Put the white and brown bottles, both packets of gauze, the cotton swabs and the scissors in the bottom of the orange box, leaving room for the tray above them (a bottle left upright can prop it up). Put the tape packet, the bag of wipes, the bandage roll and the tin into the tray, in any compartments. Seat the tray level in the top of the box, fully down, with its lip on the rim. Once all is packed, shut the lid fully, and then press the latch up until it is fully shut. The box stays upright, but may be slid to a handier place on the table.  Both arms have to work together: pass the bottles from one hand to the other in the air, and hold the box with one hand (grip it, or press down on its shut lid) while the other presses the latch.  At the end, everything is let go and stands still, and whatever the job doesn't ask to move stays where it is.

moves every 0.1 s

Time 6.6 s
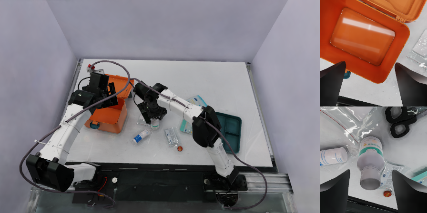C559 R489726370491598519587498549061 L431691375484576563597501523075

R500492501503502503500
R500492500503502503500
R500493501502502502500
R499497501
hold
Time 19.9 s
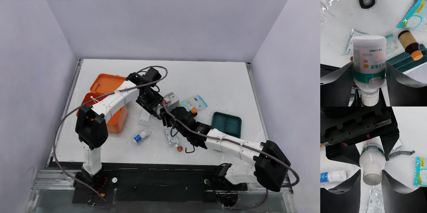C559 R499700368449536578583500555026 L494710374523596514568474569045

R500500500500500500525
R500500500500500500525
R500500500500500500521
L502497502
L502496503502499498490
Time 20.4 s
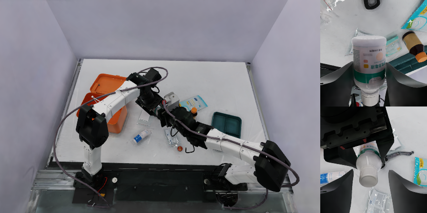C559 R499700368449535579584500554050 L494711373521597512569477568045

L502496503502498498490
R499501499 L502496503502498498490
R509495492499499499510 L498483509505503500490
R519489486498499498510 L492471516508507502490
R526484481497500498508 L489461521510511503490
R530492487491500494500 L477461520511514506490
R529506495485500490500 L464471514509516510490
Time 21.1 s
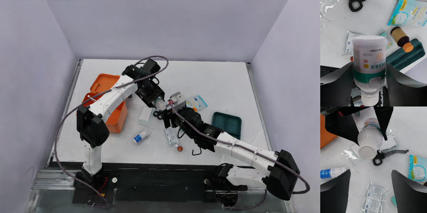C559 R505693364449535579584500554059 L492699379523595522575468558045

R523516500483499488500 L463484506506514512490
R520518504482499488500 L459490500506514512490
R518520504481497488500 L456492495507515511490
R518519506481497489500 L453491492508515510490
R520518508480497489500 L448486491510515509490
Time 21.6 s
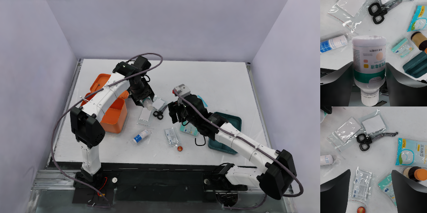C559 R514697369456553573586501551059 L480699380515596522586476545045

R521518506481497489500 L449481494513516508490
R519517505481496489500 L452482495513516508490
R520518505481496488500 L452486498513516509490
R521517506481496488500 L452488499513516510490
R520516505481496489500 L454490500512516510490
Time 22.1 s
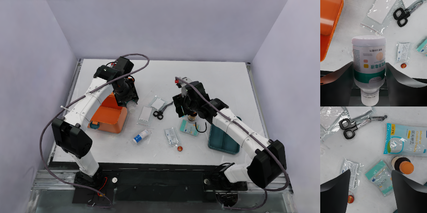C559 R522702375465570562587501549059 L461695376510595530594481528045

R521516504481496489500 L453492504513516510490
R521516503480496489500 L452494507513517510490
R520515502481497490500 L454496509512516510490
R521517503480497489500 L455498514512516511490
R523518502480497489500 L456499518513517511490
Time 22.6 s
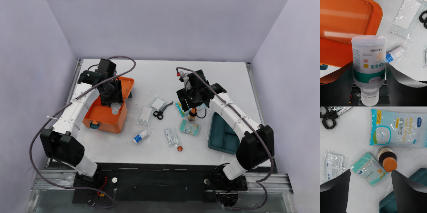C559 R530706381475584548588500547059 L444695376506593536599490511045

R523517503480497490500 L457501519512517511490
R524519502480498490500 L455501520513517512490
R524519501480498489500 L456500522513517512490
R522518499480498490500 L458500522513517512490
R516513495484498492500 L459502522513517512490
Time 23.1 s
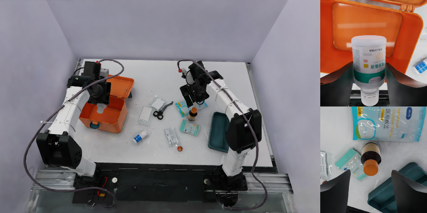C559 R538712387485594532589499546059 L426700380500590543600503495045

R510508490488498495500 L459505523514518513490
R506502486492497497500 L465504521513517512490
R504499489494498498500 L473512520512514508490
R502498491495498499500 L480518520511510505490
R502498492495498499500 L484527518510507502490
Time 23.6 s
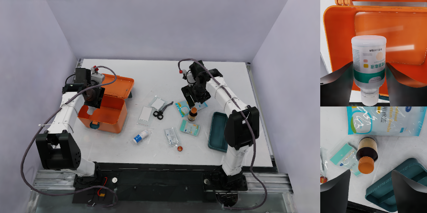C559 R541715387488596525589499546059 L413708383495588548597516481045

R502499493496498499500 L487531518509505501490
R501502494497499499500 L490532519510504500490
R501504496497499499500 L493533520509504500490
R500503498 L496523520509503499490
R500503499 L496526519508502499490
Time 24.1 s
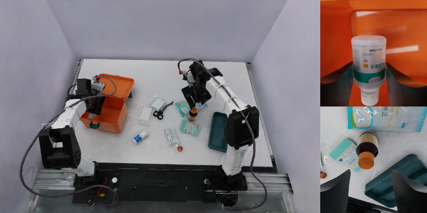C559 R542714385489597521588499547059 L409724384496587549596517478045

L496529519508502499490
R499498502 L496526516507502499490
R499498502 L496529515506501499490
R499498502 L495527516507501499490
R499498501 L491521517507501499490
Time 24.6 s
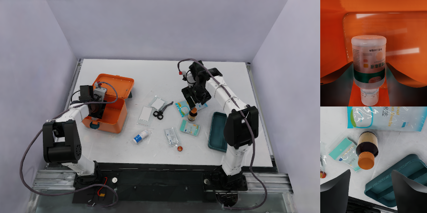C559 R542715385490597521588499548059 L408737384496587550596517478045

R499498502 L487515517506501499490
R499498501 L489505517507501499514
R499498501 L494501514506502499512
L499500510505502499511
L500501507503502498500
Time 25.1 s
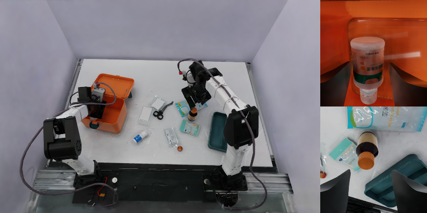C559 R542715385490597521588499548059 L405739387495585553596518479056

L500501506503502499500
L500501506502502499500
L502487504
L504473501
L505464500
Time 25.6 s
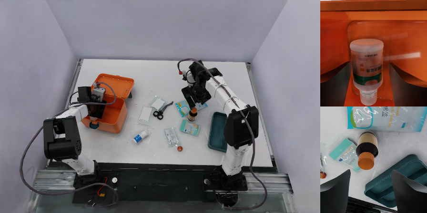C559 R542715385489597521588499548059 L406739388497584553596518477056

L509451500501500498500
L513444499
L515449495500500497500
L521452491498500493500
L524457488496499491500
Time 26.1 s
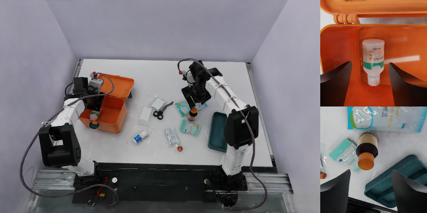C559 R542715385489597521588499548059 L407722390498582557596518478056

L524459487495499489500
L521468488496499491500
L520472487496499492500
L519476486496500492500
L519474489497500493500
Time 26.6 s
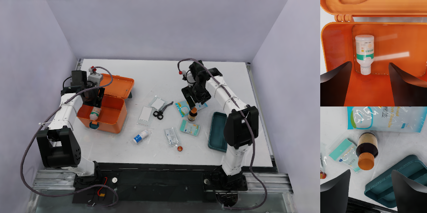C559 R542715385489597521588499548059 L412712388505585553597509478056

L517474491498500493500
L516476492499500494500
L515479491499500495500
L514480492499500495500
L514480492499500495500
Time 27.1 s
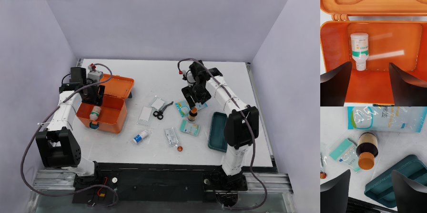C559 R542714385489597522588499548059 L414708388508585552597504478056

L513478494500500495500
L513481494500500496500
L511484494500500496500
L510487494
L509488494
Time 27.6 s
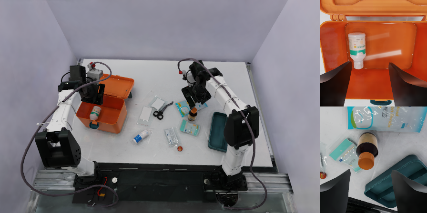C559 R542714385489597522588499548059 L416706387510585551597502478056

L509488495
L508487495
L507488496
L505490497
L503495498
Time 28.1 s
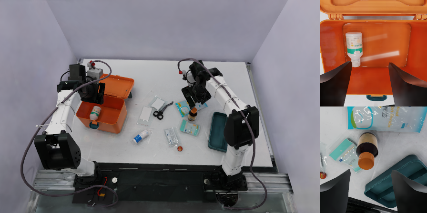C559 R542714385489597522588499548059 L417703386512585552597500478056

hold
L500503500
L499503501
L499502501
L499502501
L499502501
L499502501
L499502501
L499502501
L499502501
L499502501
L499502501
L499502501
L499502501
L499502501
L500502501
hold
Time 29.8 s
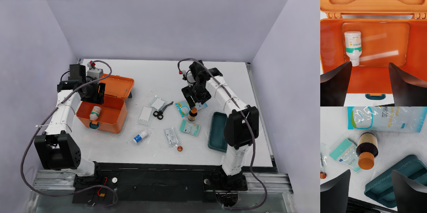C559 R542714385489597522588499548059 L418702386512585552598500478056

hold
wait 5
R499508498
R497514497
R496518496
R496511500
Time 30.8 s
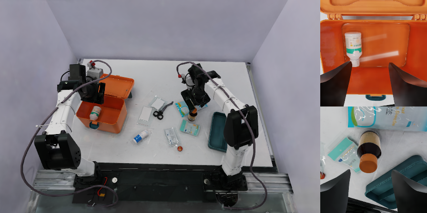C559 R542719383490598519587500549059 L418702386512585552598500478056

R496507503503501502500
R497504505504502502500
R498506503503502501500
R498506503502502501500
R497506503502502501500
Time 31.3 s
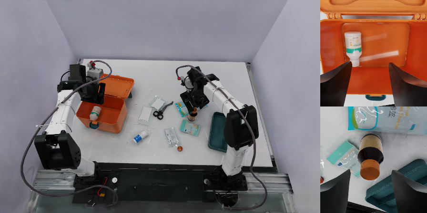C559 R541722383489597520587500549059 L418703386512585552598500478056

R497507502502502501500
R498505502
R498502502
R498499504502502501500
R499498503
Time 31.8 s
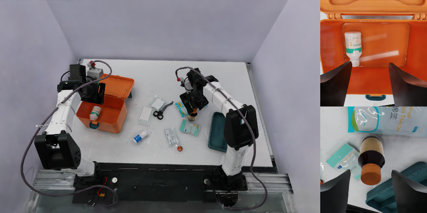C559 R541724383489597520587500549059 L418703386512585552598500478056

R499498502
R499499502
R499499502
R500499501
hold
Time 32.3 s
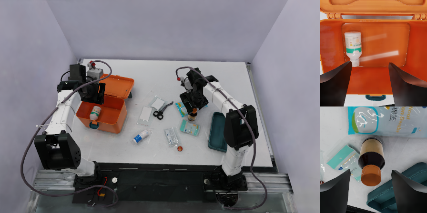C559 R540724383489597521588500547059 L418703386512585552598500478056

hold
R501499500500500500460
R501500500500500500460
R500500500500500500466
R501500500500500500488
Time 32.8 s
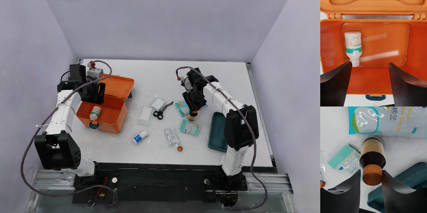C559 R540724383488597522588500547027 L418703386512585552598500478056

R501500500500500500489
R501500500500500500489
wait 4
R498486499 L512499499497495497519
R495471498501499500490 L525499498494491494519
R493459497 L534498498492488492513
